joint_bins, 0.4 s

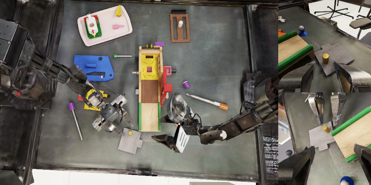R joints 33 8 37 -93 29 147, -155 -33 106, 6 80 -59, 84 -36 -40, 62. L joints -7 17 53 43 -43 -17, -155 79 29, -57 -65 -51, -75 66 0, 38. Camera -225 26 863, 25 2 -97, 5 -100 0

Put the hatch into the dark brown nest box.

128 128 128 128 128 128 254 125 133 123 124 129 129 158
